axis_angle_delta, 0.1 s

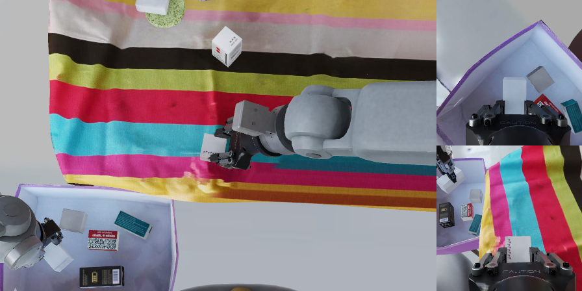R 394 58 66, 10 52 -85, 98 -19 0, 34. L 231 365 -53, 0 0 -100, 68 -73 0, 30. Camera 100 48 1222, 25 0 -97, 0 -100 0

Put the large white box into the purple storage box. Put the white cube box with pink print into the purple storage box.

right position: 0.0 0.0 0.0; rotation: 0.03 -0.98 0.18 0.1; gripper: 0.0
left position: -0.5 0.5 -2.3; rotation: 0.46 0.88 0.15 0.4; gripper: 0.0
